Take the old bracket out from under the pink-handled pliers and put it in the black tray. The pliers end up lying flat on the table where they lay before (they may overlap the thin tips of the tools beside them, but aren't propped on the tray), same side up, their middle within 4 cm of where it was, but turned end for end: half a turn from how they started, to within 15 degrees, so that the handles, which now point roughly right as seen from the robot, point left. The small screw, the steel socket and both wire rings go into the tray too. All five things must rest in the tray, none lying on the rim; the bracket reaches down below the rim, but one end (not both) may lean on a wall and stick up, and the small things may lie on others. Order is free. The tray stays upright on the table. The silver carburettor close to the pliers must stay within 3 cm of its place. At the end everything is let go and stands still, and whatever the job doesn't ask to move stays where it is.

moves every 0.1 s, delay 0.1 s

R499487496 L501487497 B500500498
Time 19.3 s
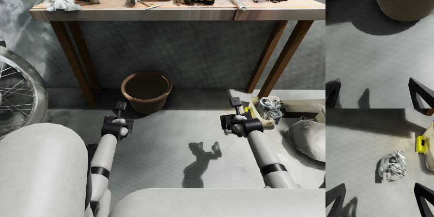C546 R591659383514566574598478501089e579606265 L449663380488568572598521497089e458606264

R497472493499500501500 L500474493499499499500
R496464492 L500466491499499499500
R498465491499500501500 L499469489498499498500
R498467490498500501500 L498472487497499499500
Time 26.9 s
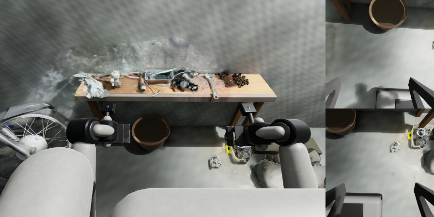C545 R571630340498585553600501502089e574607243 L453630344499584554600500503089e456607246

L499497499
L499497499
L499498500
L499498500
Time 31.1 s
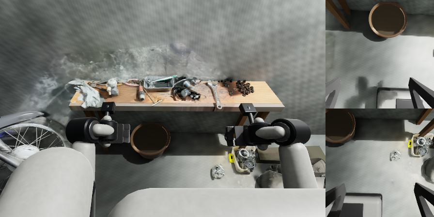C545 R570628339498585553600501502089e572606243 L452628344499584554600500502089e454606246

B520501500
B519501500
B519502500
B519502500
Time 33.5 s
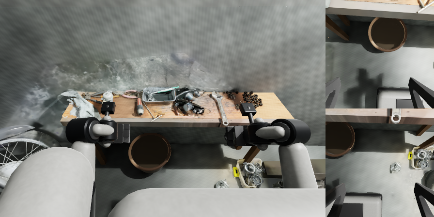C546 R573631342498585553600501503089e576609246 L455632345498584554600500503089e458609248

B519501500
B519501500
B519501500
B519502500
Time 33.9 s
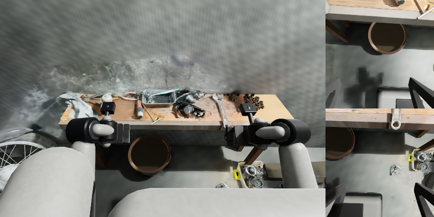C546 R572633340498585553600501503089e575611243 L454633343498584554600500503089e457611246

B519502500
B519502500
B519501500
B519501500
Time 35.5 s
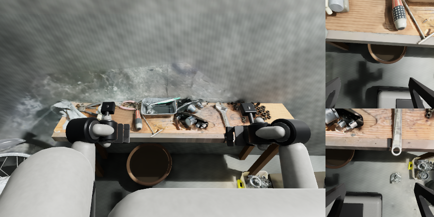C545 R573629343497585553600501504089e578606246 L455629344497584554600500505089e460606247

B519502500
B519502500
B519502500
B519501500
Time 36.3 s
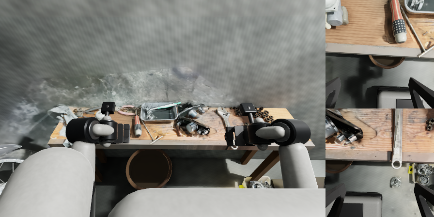C546 R573633340498585553600501502089e575610243 L455633344499584554600500502089e457611246

B519502500
B519502500
B519502500
B519502500
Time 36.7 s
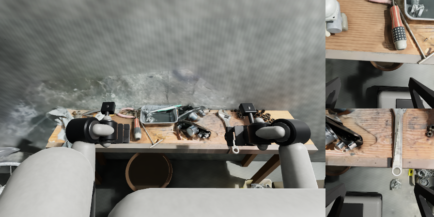C546 R575630339498585553600501503089e579607243 L457630342498584554600500504089e460608244

B519501500
B519501500
B519501500
B520501500
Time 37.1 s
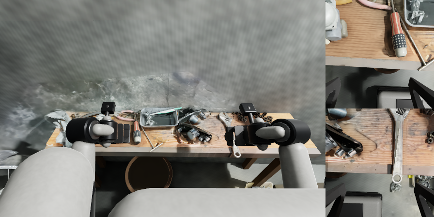C546 R570629339497585553600501503089e575607242 L452629341498584554600500504089e456607243

B520501500
B520502500
B519502500
B519502500
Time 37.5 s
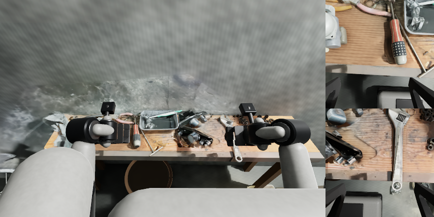C546 R571635343498585553600501503089e574613246 L452635346498584554600500504089e456613248

B519501500
B519501500
B519501500
B519501500
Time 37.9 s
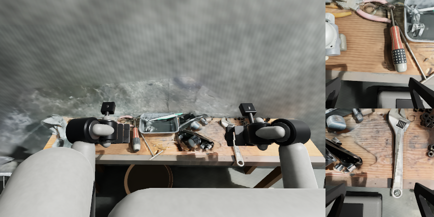C546 R570634340498585553600501503089e574611243 L452634342498584554600500504089e456611245

B519501500
B519502500
B519502500
B519502500
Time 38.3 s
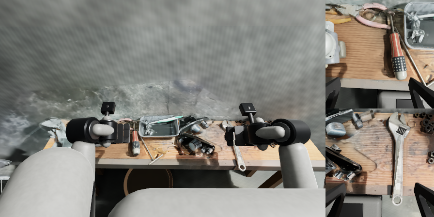C545 R569632341497585553600501504089e573609244 L450632343498584554600500504089e455609245

B519502500
B519501500
B519501500
B519501500
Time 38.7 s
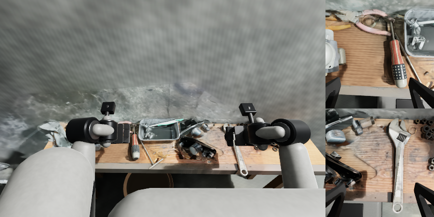C546 R572632339498585553600501503089e575609243 L453632342498584554600500504089e457609245

B520501500
B520501500
B520502500
B519502500
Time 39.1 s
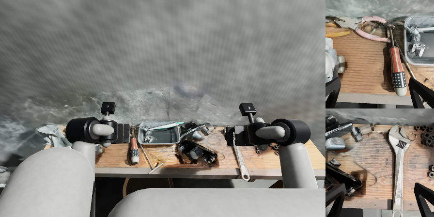C546 R573631341498585553600501503089e577609244 L455631344498584554600500504089e458609246

B514502500
B509501500
hold
hold
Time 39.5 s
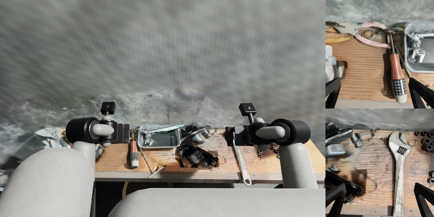C545 R574630337498585553600501503089e578607240 L456630340498584554600500504089e460608242

hold
hold
L500503503498508501460
L500506505498515503460
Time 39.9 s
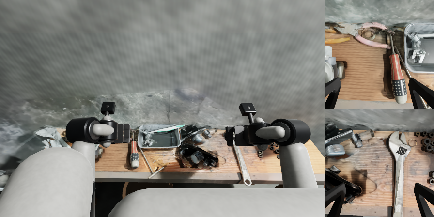C545 R574630337498585553600501503089e578607240 L456630340498585553600501502082e457607242

L499508507498519504460
L501508507497519505471
L499509507497519505487
L499507508498519505500
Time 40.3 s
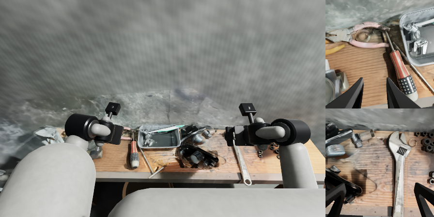C545 R574630337498585553600501503089e578607240 L456634342506586550597506478028e440598244

L497508506498519505500
L498508506498518505500
L495508507498518506500
L496507508498518506500e474456521
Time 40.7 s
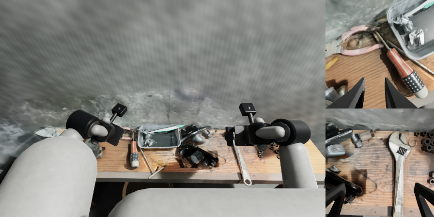C545 R574630337498585553600501503089e578607240 L457638345515588544588509453026e426584248

L495505509498518506500e480458522
L493503510498518506500
L494503512499519505500
L496505510499519505500
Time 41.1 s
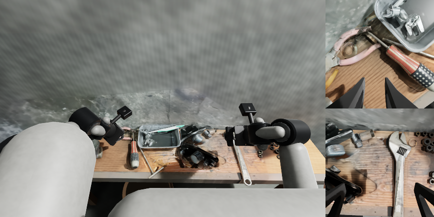C545 R574630337498585553600501503089e578607240 L457642347519591537572512432026e419571256

L497506509498518505500
L499505509498518504500
L499505510499518504500
L501505510499518504500
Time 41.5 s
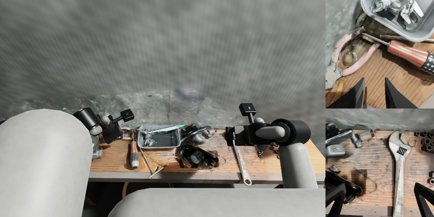C545 R574630337498585553600501503089e578607240 L456646350522593529551514415026e419565261

L501507508498518504500
L502506508498519504500
L502506508498519504500
L502507508497518504500
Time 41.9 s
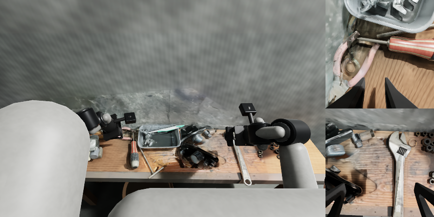C545 R574630337498585553600501503089e578607240 L455650353522595521526514405026e420564266

L502507507498517504500
L503505506498515503500
L502505504498512502500
L501505505498511503500
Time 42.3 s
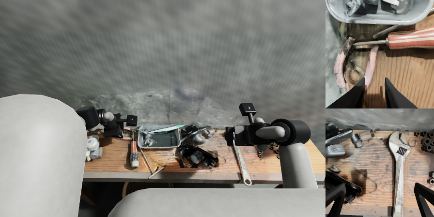C545 R574630337498585553600501503089e578607240 L455653355521597513504513401026e423566270

L502505504498512503500
L503504504498512502500
L502502503499508502500
L501501501499504501500
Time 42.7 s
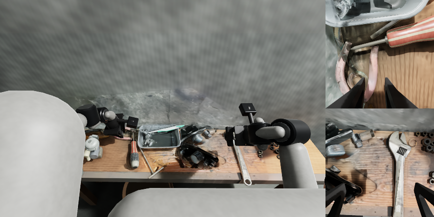C545 R574630337498585553600501503089e578607240 L455655357520598508490511401026e426567273

L502500499
L501500498
hold
hold
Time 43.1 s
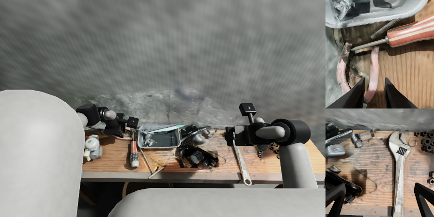C545 R574630337498585553600501503089e578607240 L455655357520598508488510401026e426567274

hold
hold
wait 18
L500506503500499500500
L500513506500498500500
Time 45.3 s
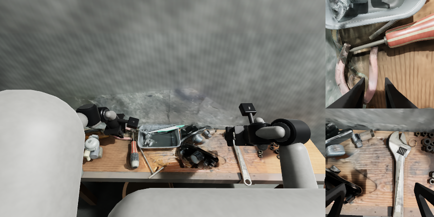C545 R574630337498585553600501503089e578607240 L456656357519598507487510401026e427567274

L502515505
L503512504
L501511503
L500513501
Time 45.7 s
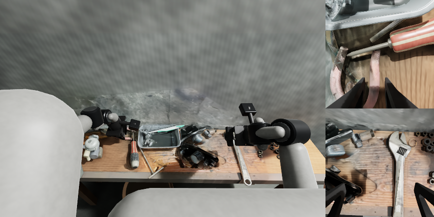C545 R574630337498585553600501503089e578607240 L456661358519598506487509401026e430571276

L501510500
L501507500
L500503502
hold
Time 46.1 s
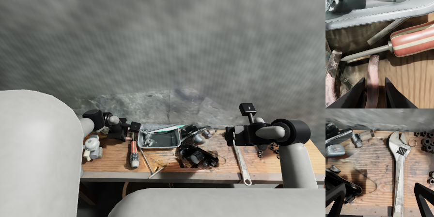C545 R574630337498585553600501503089e578607240 L456665358519598506487508401026e432572276

L500500501501498500474
L500499501501499500474
L499500500501499500486
L500500499501499500486
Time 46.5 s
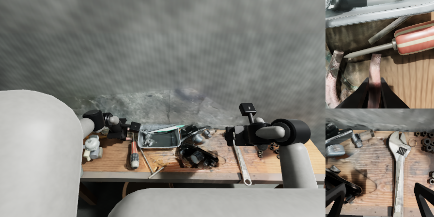C545 R574630337498585553600501503089e578607240 L456665359519598506488509401015e432573276

L500500500501499500486
L500492499
L498484499
L498467495
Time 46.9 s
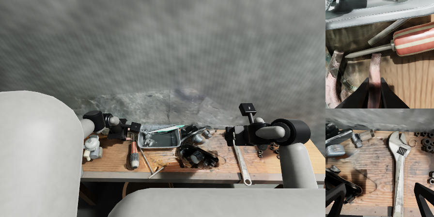C545 R574630337498585553600501503089e578607240 L456665358519598508488510401015e431572275

L499454492
L497464498
L493483503
L496496501
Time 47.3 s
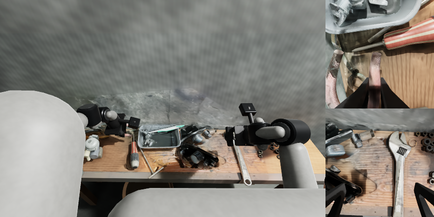C545 R574630337498585553600501503089e578607240 L457653356519598508488511401015e425566272

L499497500
L499497500
L500497500
L500497501
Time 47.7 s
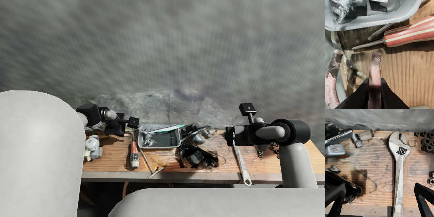C545 R574630337498585553600501503089e578607240 L456653356519598508488510401015e425566272

L499497501
L500497502
L500497502
L500497501
L500498500
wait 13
L514497498500493499490
L529495495500486499490
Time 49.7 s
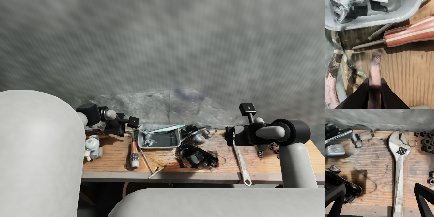C545 R574630337498585553600501503089e578607240 L456653356518598508491510401015e425566272

L529495496501490498490
L528497494501489498490
L524498493501484499490
L525496492502482498490
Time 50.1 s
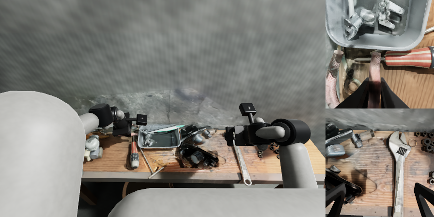C545 R574630337498585553600501503089e578607240 L464651354516598512511510401015e426568272

L524496492502482497490
L517498491502482497490
L510499492502482497490
L505498494502482497490
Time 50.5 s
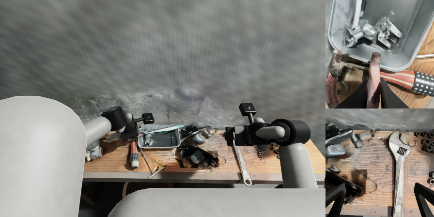C545 R574630337498585553600501503089e578607240 L471650351515597518537511408015e428573270

L502499493502481497490
L499500492503481496490
L497503490503482496490
L494505489503482496490
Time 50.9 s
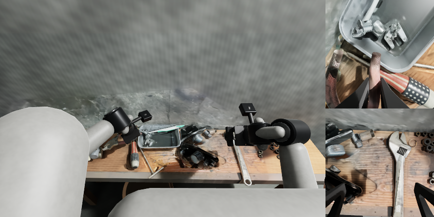C545 R574630337498585553600501503089e578607240 L470649349512596525561513422015e430581265

L494505489503482496490
L492506489503481496490
L492507489502481496490
L492508489501481497490
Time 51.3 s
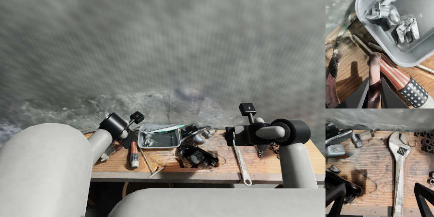C545 R574630337498585553600501503089e578607240 L465651346509594532580513441015e435591256

L492508490501481498490
L492508491499481499490
L492508490498481500490
L494510491497481500490
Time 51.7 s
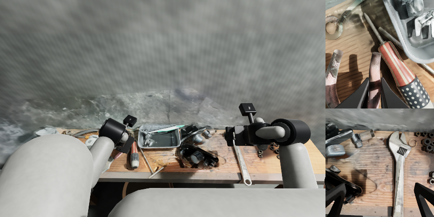C545 R574630337498585553600501503089e578607240 L461654341502595532593510464015e446600250

L492510492497480501490
L497512492497482500490
L499512493497486500490
L500510495498490500490
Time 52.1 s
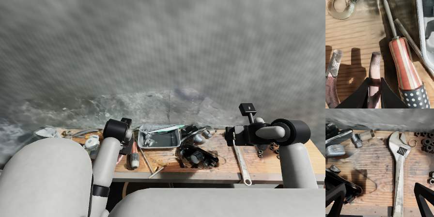C545 R574630337498585553600501503089e578607240 L459658339495596528599509487015e458606250

L498508497498494501490
L498507498497497501490
L497507498497499501490
L498504501498499501490
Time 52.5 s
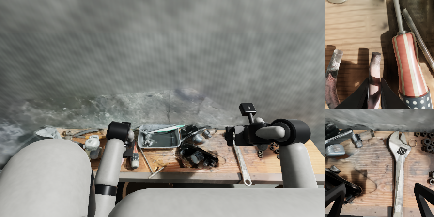C545 R574630337498585553600501503089e578607240 L459663337493597523599509493015e463607251

L499503503498499501490
L499501503
L500499502500500501514
L500498501500500501510
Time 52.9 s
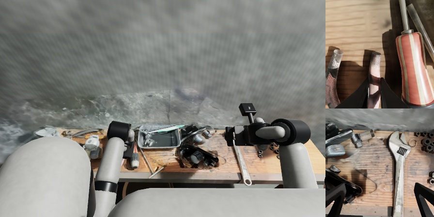C545 R574630337498585553600501503089e578607240 L458665337492598521599510494015e463607253

L499498501500500500509
hold
hold
hold
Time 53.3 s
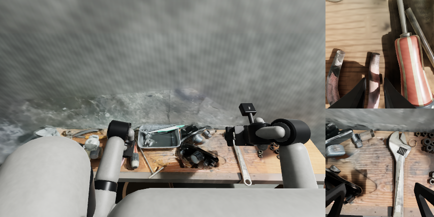C545 R574630337498585553600501503089e578607240 L459664338492597521599510494023e463607252

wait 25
L499485503508500500500
L498471507516501500500
L498477505510509500533
L499493500499516502533
L496498502495520503521
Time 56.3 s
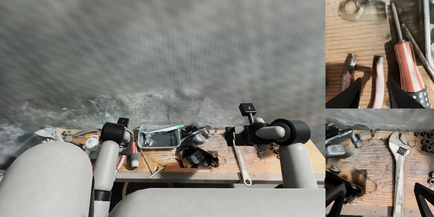C545 R574630337498585553600501503089e578607240 L458657339494594533599511488044e458606248

L496493508497520503500
L493493509497519504500
L495495507496519503500
L495495508496520503500
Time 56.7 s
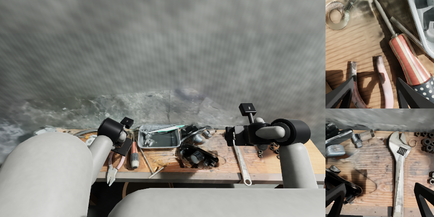C545 R574630337498585553600501503089e578607240 L457657341499596528591512461055e442597253

L492494509497520504500
L493494508496519503500
L493494508496519503500
L493494509497519504500
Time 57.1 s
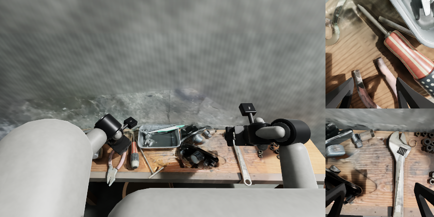C545 R574630337498585553600501503089e578607240 L456657343504598521577511437055e431584260

L493494509497519504500
L491494511497519504500e490466520
L491494513497519504500e494469519
L490494516497519504500
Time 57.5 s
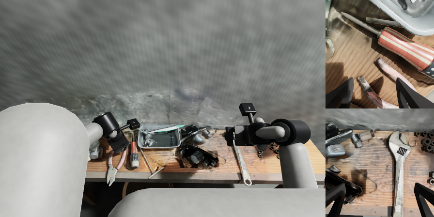C545 R574630337498585553600501503089e578607240 L455657345505599514556508418055e426572267

L491495518498519503500
L493497517497519503500
L495499516496519503500
L498499516496520503500
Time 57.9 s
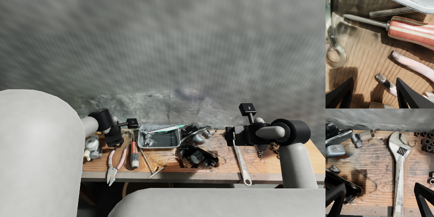C545 R574630337498585553600501503089e578607240 L451658350504600507533506406055e426566273

L497499516497520503500
L497501514497520503500
L498503512496519503500
L501506508497512502500
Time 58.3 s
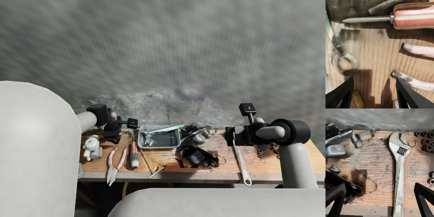C545 R574630337498585553600501503089e578607240 L448659355501600501506501400055e429564278

L503507506499504500500
L504507504
L501506504
L501506503
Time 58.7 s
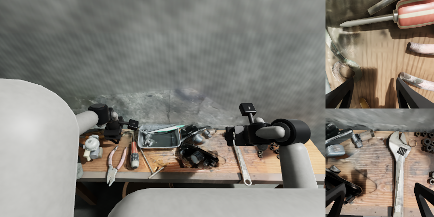C545 R574630337498585553600501503089e578607240 L448662357501600499500499400055e432566281

L502507502
L502508501
L502505501
L503502501
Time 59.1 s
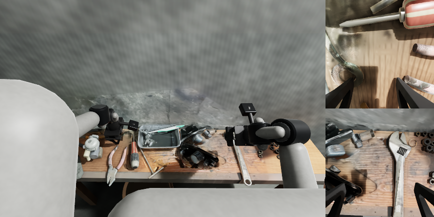C545 R574630337498585553600501503089e578607240 L448664358501600499500499400055e434567282

L502500501
hold
hold
hold
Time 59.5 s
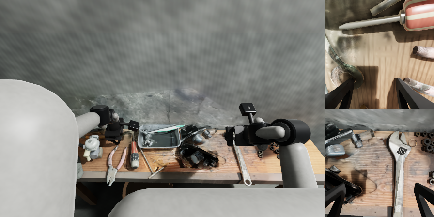C545 R574630337498585553600501503089e578607240 L448664358501600499500499400055e434568282

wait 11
L500498500
hold
hold
hold
hold
hold
hold
hold
L499501502
L498503504
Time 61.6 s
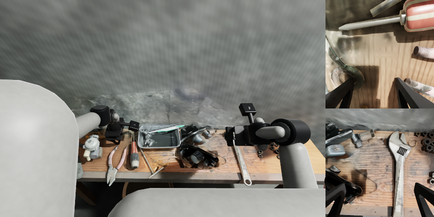C545 R574630337498585553600501503089e578607240 L449665358501600499499499400055e434568282

L498502504
L500502501
L500502501
L500503500
